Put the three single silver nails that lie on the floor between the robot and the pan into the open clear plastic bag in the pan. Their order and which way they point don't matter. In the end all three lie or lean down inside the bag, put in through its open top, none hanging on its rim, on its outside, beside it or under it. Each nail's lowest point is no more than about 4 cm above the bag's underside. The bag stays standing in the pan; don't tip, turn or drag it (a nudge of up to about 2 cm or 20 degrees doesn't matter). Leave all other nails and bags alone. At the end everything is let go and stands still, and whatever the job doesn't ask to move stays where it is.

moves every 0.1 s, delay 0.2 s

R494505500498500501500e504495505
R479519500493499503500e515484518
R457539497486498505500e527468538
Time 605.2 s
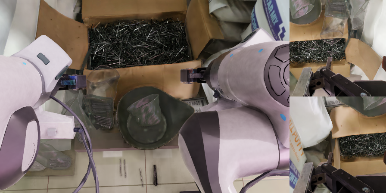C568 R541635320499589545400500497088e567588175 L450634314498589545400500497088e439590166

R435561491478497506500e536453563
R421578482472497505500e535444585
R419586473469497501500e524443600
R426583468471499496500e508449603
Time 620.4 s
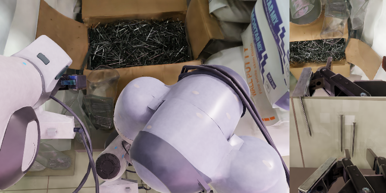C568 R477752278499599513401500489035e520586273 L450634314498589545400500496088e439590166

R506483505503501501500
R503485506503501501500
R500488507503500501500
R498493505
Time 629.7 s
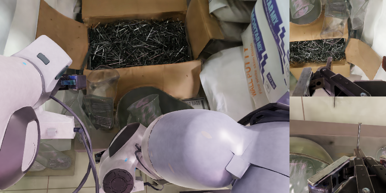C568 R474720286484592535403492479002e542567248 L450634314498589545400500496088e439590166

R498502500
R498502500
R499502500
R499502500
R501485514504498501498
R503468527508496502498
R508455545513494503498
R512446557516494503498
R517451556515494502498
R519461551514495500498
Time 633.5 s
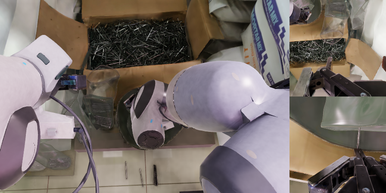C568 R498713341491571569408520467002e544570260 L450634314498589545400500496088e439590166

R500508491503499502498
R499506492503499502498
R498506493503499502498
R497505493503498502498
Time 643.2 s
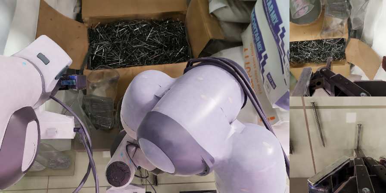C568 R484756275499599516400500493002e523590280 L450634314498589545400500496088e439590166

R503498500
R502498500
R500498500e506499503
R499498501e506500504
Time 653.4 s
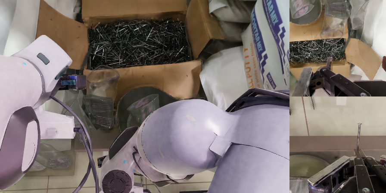C568 R477723282488593533401492486002e539569253 L450634314498589545400500496088e439590166

R497493497
R495493498
R496493499
R497493500
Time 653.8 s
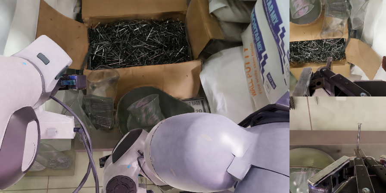C568 R478722282488593535401492485002e541567248 L450634314498589545400500496088e439590166

R498494501
R500496501
R502498501
R503500500
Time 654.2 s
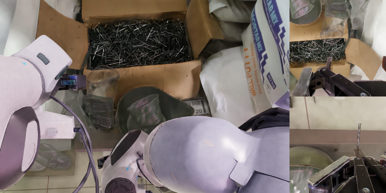C568 R477720282486592536402491484002e542566247 L450634314498589545400500496088e439590166

R502501500
hold
hold
hold
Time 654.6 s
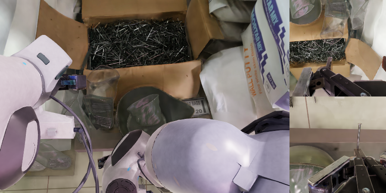C568 R478720282486592536402492484002e542566246 L450634314498589545400500496088e439590166

hold
hold
R502482512505497501498
R504463525510495502498
R510451544515493502498
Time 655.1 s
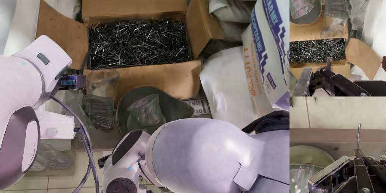C568 R478720282486592536402492483002e544566244 L450634314498589545400500496088e439590166

R516444557518493502498
R519453557517494501498
R519465553514495499498
R516476548511495498498
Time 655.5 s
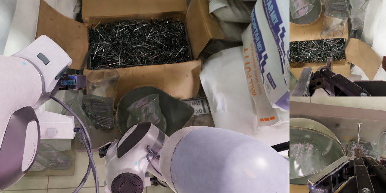C568 R480706296482586548403493476002e549564237 L450634314498589545400500496088e439590166

R510486535507496498498
R507489538507496498498
R505490543507496498498
R506489550508496497498
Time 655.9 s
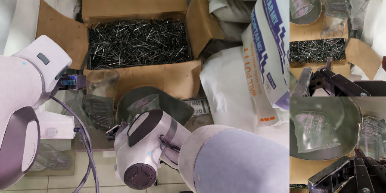C568 R485701307483582555404498473002e553563233 L450634314498589545400500496088e439590166

R504492544507498498498
R504497545506498497498
R504501548506497496498
R505503551506497495498
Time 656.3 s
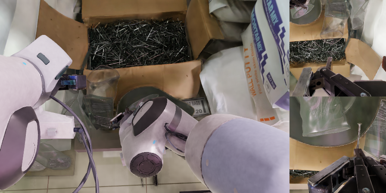C568 R488696318483577561404502471002e553563234 L450634314498589545400500496088e439590166

R507507555506497495498
R507510557506497494498
R504511545505497496498
R502516542504498496498
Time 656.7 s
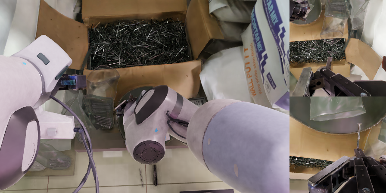C568 R492694331486573566405510469002e552564239 L450634314498589545400500496088e439590166

R503519540504498496498
R503524536504498497498
R502529532503499498498
R500533523
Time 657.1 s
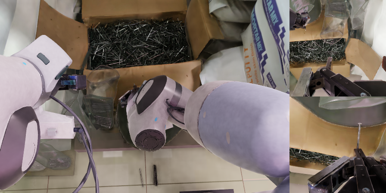C568 R495697340488571570407516468002e550565247 L450634314498589545400500496088e439590166

R497535516
R495533511
R494531509
R492527509
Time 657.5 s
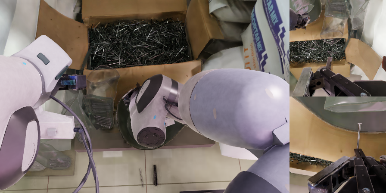C568 R497704343490571570407519468002e548567254 L450634314498589545400500496088e439590166

R491523508
R490519507502499502498
R490517506502498502498
R492516502502498503498
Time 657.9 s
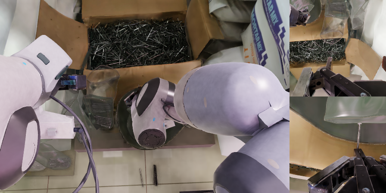C568 R498709342491571570407519469002e547568258 L450634314498589545400500496088e439590166

R494516498501499503498
R497517494
R499517491
R499516491
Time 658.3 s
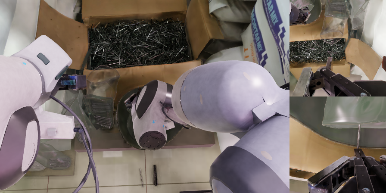C568 R498712341490571570407518468002e546569260 L450634314498589545400500496088e439590166

R498515492502499502498
R497513494502498502498
R497512495502498502498
R497512495502499502498
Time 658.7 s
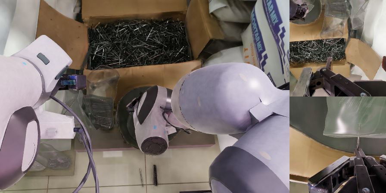C568 R500714338490571570407518468002e546569260 L450634314498589545400500497088e439590166

R496512495502499502498
R495511496502499502498
R494509498502498502498
R493508500502498502498
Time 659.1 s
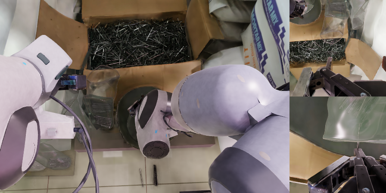C568 R502716336491571570407519468002e546569260 L450634314498589545400500497088e439590166

R492507501502498503498
R492507502502499503498
R492507502502499503498
R493507501
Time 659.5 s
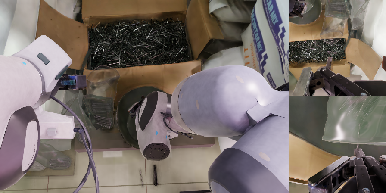C568 R501716336490570570407518468002e545569260 L450634314498589545400500497088e439590166

R496506501
R498504502
R500501503
R500499504
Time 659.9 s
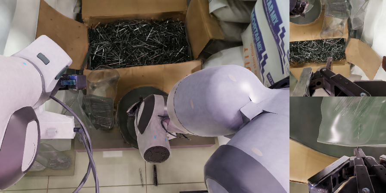C568 R500718335488570571407517467002e545570261 L450634314498589545400500497088e439590166

R499498504
R499499503
hold
hold
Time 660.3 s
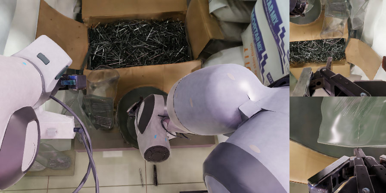C568 R500718336488569571407517468002e545570262 L450634314498589545400500497088e439590166

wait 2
R501502497
R502503496
R502503495
R502503495
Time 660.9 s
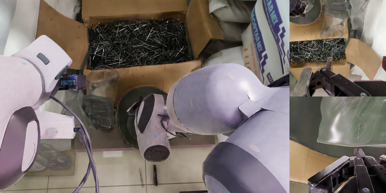C568 R500718336488569571407517468002e544570262 L450634314498589545400500497088e439590166

R502502496500500500514
R502501497500500500509
R503500497500500500509
R503499498
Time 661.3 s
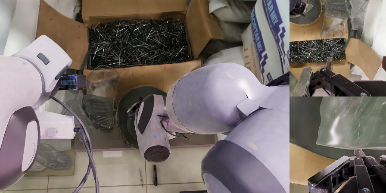C568 R500719335488570570407517467012e544570262 L450634314498589545400500497088e439590166

R502498498
R502498499
R500487498
R499475497499500501500
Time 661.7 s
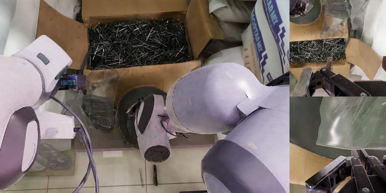C568 R500719335488570570407517467011e544570262 L450634314498589545400500497088e439590166

R496464480494500504500
R494454465489501506500
R494455455488501507500
R497461452489501507500
